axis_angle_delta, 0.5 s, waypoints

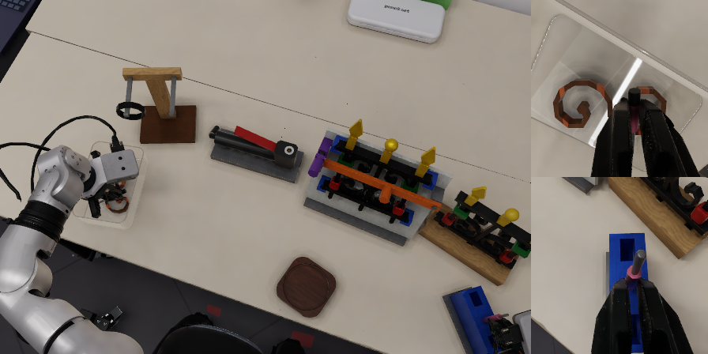R 256 -358 98, 59 42 -69, 57 -82 -1, 7. L 275 327 32, 17 -21 -96, -77 -63 0, 8. Camera 75 -34 922, 34 12 -93, 32 -95 0

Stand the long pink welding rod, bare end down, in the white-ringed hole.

right position: 0.1 0.1 3.9; rotation: 0.07 -0.30 0.95 0.3; gripper: 0.0
left position: -0.1 0.4 2.2; rotation: 0.27 -0.94 -0.23 0.2; gripper: 2.3
